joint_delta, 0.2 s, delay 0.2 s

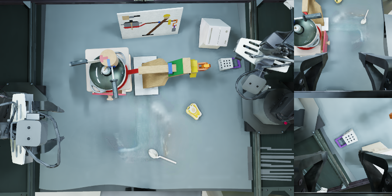R joints -44 -29 41 -2 78 -108, 149 -333 160, 1 -4 -100, 42 91 -3, 57. L joints -19 -42 32 12 66 -21, -39 220 285, -1 -58 -82, -100 0 1, 61. Camera 0 2 848, 5 -1 -100, -1 -100 1

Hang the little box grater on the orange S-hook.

R287544511642477355501 L500500500500500500501
